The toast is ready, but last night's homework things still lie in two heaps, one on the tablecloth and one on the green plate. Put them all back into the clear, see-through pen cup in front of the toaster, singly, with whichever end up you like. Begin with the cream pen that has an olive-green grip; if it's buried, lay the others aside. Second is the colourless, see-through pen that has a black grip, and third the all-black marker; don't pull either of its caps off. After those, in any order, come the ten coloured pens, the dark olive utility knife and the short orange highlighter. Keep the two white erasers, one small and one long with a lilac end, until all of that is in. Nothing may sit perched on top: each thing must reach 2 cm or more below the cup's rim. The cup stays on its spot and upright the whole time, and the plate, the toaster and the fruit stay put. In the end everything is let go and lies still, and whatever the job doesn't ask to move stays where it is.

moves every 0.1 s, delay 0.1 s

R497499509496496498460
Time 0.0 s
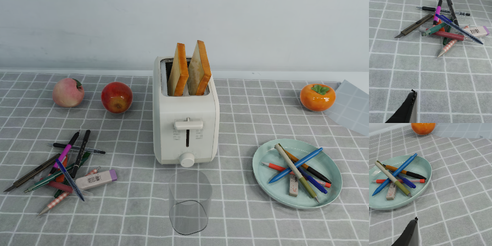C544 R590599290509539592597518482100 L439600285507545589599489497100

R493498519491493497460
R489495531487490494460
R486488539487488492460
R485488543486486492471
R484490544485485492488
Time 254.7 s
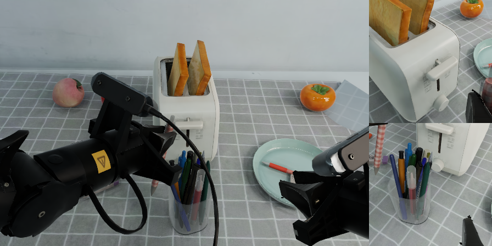C544 R539583310454555570583499556022 L499578329554538575580502441012

L526455487513506477500
L518466491509504483500
L511475494505502489500
L506482496503501493500
L504484496502501494500
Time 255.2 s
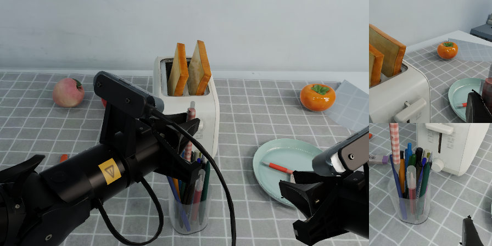C544 R539583310454555570583499556022 L506570327564518575577496436012

L504484497502501495500
L504484497502501495500
L503485497503500496500
L502486498503500496500
L501488499502500497500
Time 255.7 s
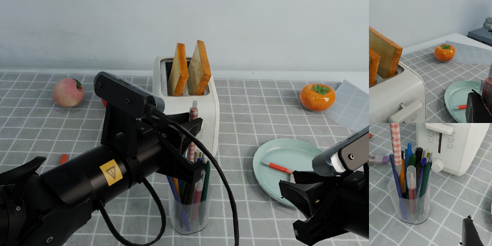C544 R539583310454555570583499556022 L507569326564516575576493436012

L500493500
L500496500
hold
hold
hold
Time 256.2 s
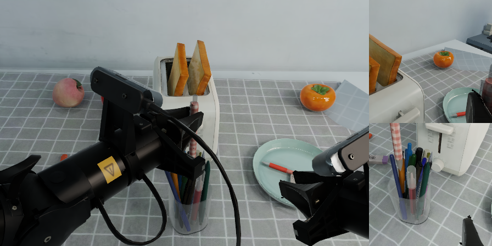C544 R539583310454555570583499556022 L507566326565514575576493436012

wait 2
L500511499
L500521498
L500533497
L500544497
L499548496499500501500
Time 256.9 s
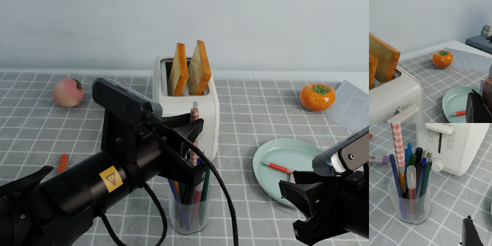C544 R539583310454555570583499556022 L507571325565512575576493435012

L499546496
L499533497
L499528497500500501500
L499527497
L498528497
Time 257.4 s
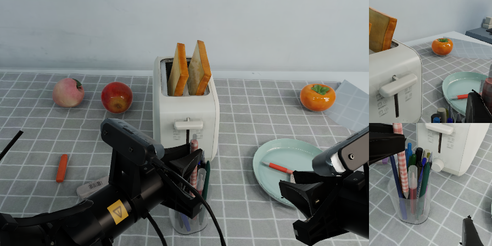C544 R539583310454555570583499556022 L508584325566512574575492435012

L498525497
L497522497
L497519497
L497518497
L498518497
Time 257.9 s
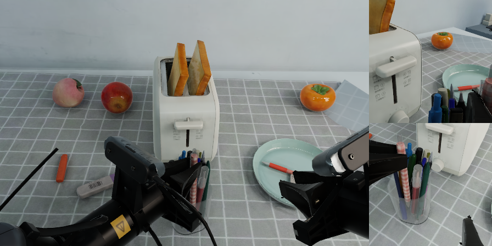C544 R539583310454555570583499556022 L508590324566512574575492434012

L497518497499500502500
L497518497
L497516497
L497512497
L497510497
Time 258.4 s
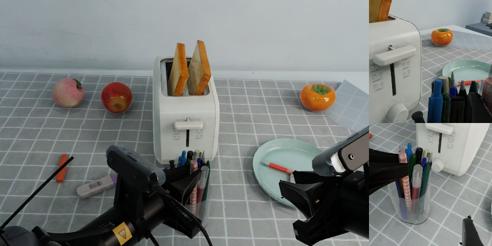C544 R539583310454555570583499556022 L508593324566511574575492434012

L497509497
L497509497
L497509497
L497508498
L498505499
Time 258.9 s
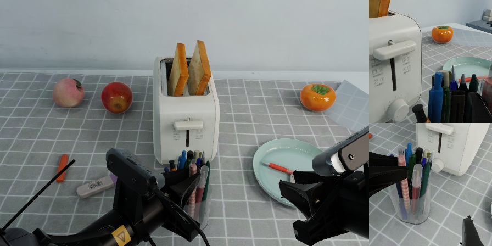C544 R539583310454555570583499556022 L508595323566513574575493434012

L499502500
hold
hold
hold
L500500500500500500516
L500500500500500500516
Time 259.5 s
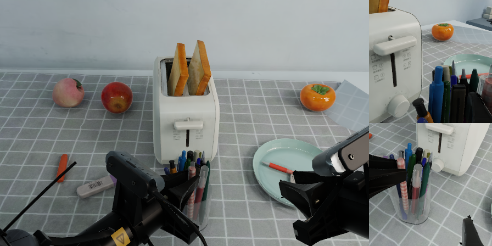C544 R539583310454555570583499556022 L507596323566513574575493434015

L500500500500500500509
hold
hold
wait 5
R503505508498500494500 L494491495498500501500
R507509516496501489500 L489482490497500503500
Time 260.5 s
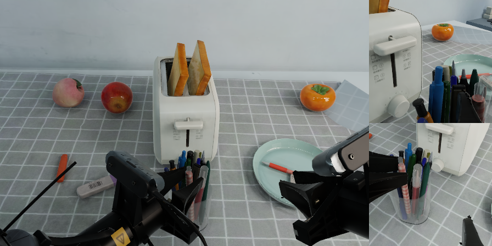C544 R539583311454555570583498556022 L507596323566513574575493434027

R511515523494500484500 L482475483494500506500
R514521526492500482500 L478474479492500508500
R512520522493500484500 L480481480492501508500
R513521524491499483500 L477490477489500512500
R515522529490498481500 L474496472487500515500
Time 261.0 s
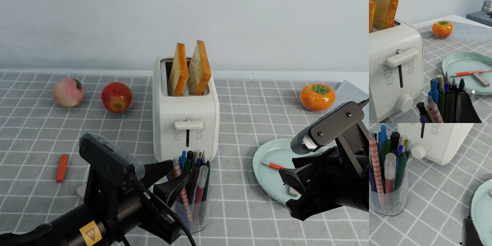C544 R542586319465567566581486556022 L501585316565522573575495434027

R518525533488496478500 L471500468485500519500
R519527532486495479500 L470503467484500520500
R519527532485494480500 L473501469486501518500
R519527532484493481500 L476498473488501515500
R519527531483492483500 L485497483493501510500
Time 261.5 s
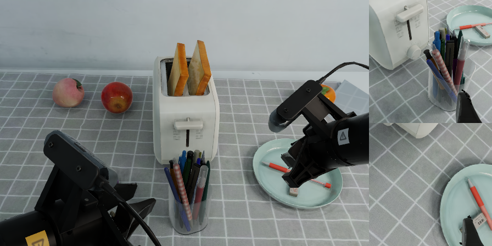C544 R548594333482583554572474564022 L489584304556550566577500436027

R519527531482491484500 L493496492496501505500
R519527530481490485500 L498496497
R518526528482490486500 L500494499
R513521517486493491500 L500494500
R512519514487494493500 L500494501
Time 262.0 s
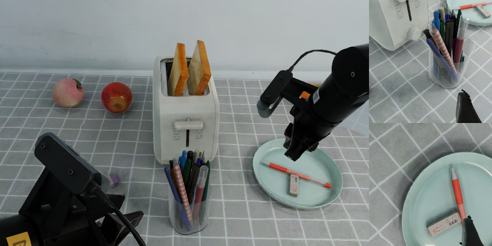C544 R554602348495594534557475578022 L487585300553557563576501435027

R511517513488494494500 L500495501
R511516514488494494500 L500497500
R510515510489495495500
R509514507490496496500
R508513505491496497500
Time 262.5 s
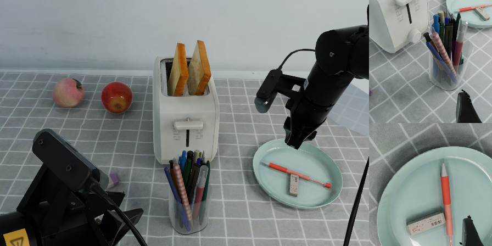C544 R557606355501598522549481585022 L487583300553556563576501435027

R507512504492497497500
R507511503493497498500
R507511503493497498500
R507511503493497498500
R506510501493498498500
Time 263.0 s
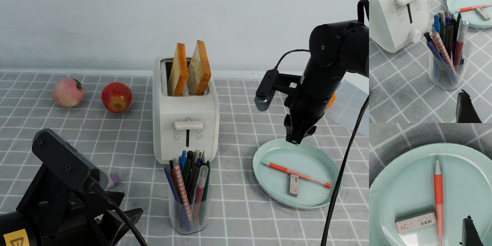C544 R559608358503599516544484589022 L487583301553556563576501435027

R505509498495499499500
R504507497496500499500
R503507497497500500500
R503507497497501500500
R503507497497501500500
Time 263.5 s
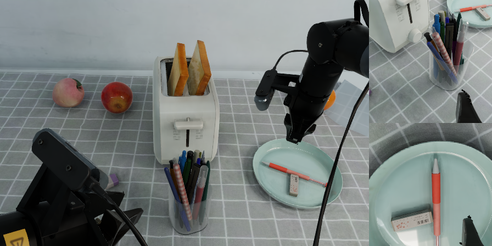C544 R560609359504599513542486590022 L487583301553556563576501435027

R503506497
R501504498
R500502498
hold
hold
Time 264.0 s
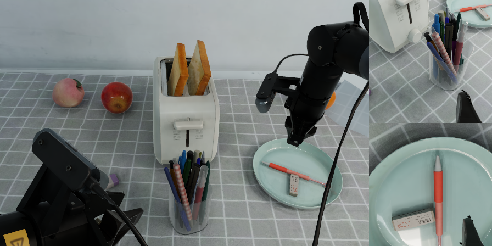C544 R560610358504599511543488590022 L487583301553556563576501435027

hold
R496508496498500499500
R492515493496500499500
R488526489494500499500
R486532487492500498500
R488527490494500498500
R493524493495500498500
R497521496496500499500
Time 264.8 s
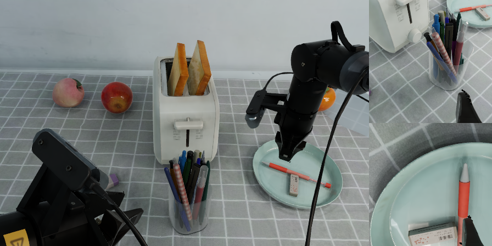C544 R557619355505600503543495590022 L487583301553556563576501435027

R498520497497500499500
R498517498
R498514499498500499500
R498512499
R499512499
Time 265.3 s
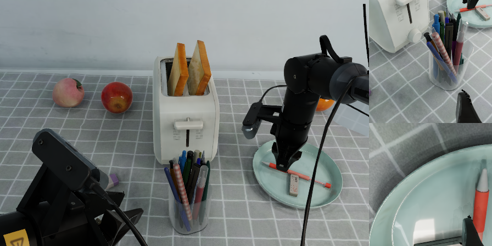C544 R557626353507600498543499590022 L487583301553556563576501435027

R498510501500500500500
R498510501499500499500
R498510500
R498506501
R498502503
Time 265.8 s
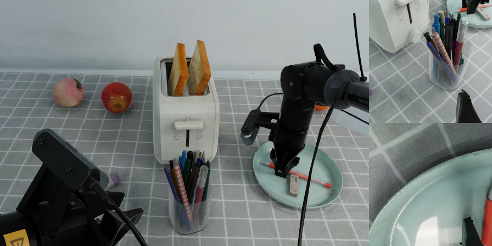C544 R557629353507600496543501590022 L487583301553556563576501435027

R498502503
R498502502
R498502502
R498502502
R498502501
R498502501
R498502501
R499502500
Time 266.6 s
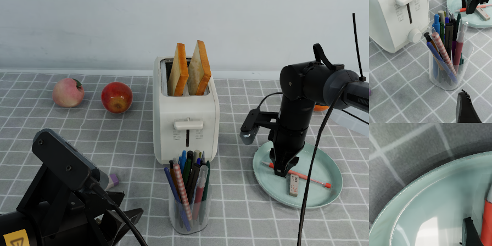C544 R557629353507600496543500590022 L487583301553556563576501435027

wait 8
R500501500500500500495
R500501500500500500495
R500501500500500500494
R501501500500500500494
R502501500500500500494
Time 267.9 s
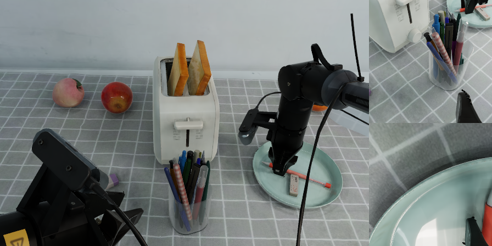C544 R556629353507600497543500590016 L487583301553556563576501435027

R502501500500500500495
R502501500500500500495
R501501500500500500495
R502501500500500500495
R502501500500500500495
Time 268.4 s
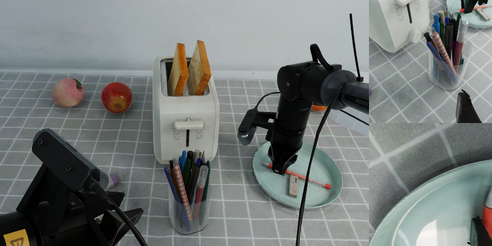C544 R556629353507600497542500591009 L487583301553556563576501435027

R502501500500500500495
R502488500502500501507
R501476500504500501500
R498459496508501503500
R494442493513502504500
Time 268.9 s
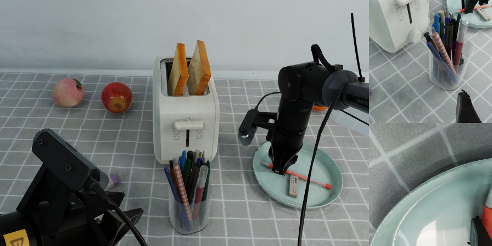C544 R556629353507600498542499591010 L487583301553556563576501435027

R485435488519504506500
R478437483522505508500
R474442479523506510500
R474445479523506512500
R474446480523505513500
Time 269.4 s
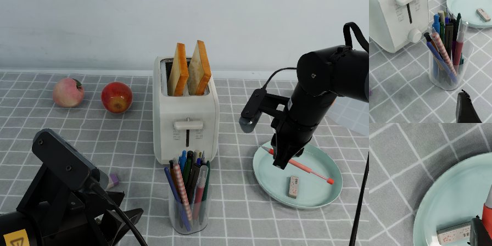C544 R550610346499598521548482586010 L487583301553556563576501435027

R474447480522504514500
R472448481522504516500
R472449482521503517500
R471451483520502518500
R470452483519502519500
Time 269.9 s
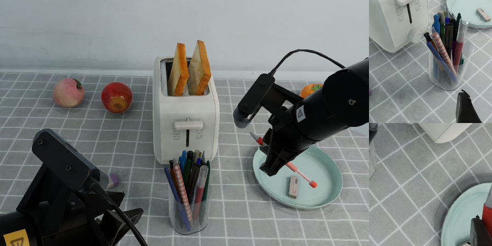C544 R538594337482586547558470576010 L487583301553556563576501435027

R469454484518501520500
R468455485517500521500
R467457486516499522500
R466459487514498523500
R466462489512497523500
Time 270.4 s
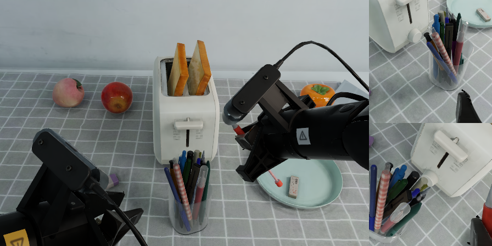C544 R525582331462567563566472570010 L487583301553556563576501435027

R466464490511495524500
R465464491511495524500
R465465491511496524500
R475470494508498518500
R479474495507500515500
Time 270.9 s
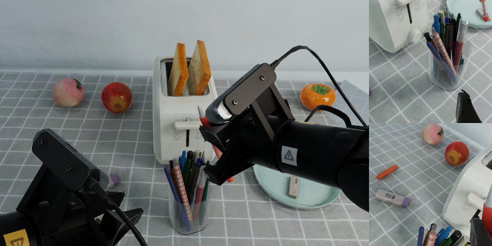C544 R510573326440544567568484572010 L487583301553556563576501435027

R481479496506501513500
R480481496506501512500
R483482497505501511500
R490484498504500507500
R492486499503499507500
